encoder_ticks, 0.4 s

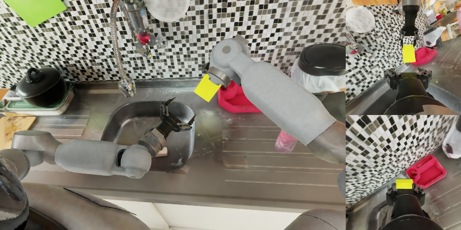R joints 13 58 -47 92 144 -12 64, 651 -33 154, 57 27 -78, -16 -89 -42, 67. L joints 34 -47 47 -115 -35 20 -59, 545 49 85, 97 -19 -11, -23 -86 -45, 102. Camera 60 -189 704, 53 34 -78, 39 -91 -13
2200,2709,1511,3092,3692,1908,2780,67,2439,1517,2583,736,1647,2275,1372,102

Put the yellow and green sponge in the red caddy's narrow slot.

2228,2627,1507,3067,3478,1702,2612,25,2590,1704,2594,588,1759,2178,1342,102
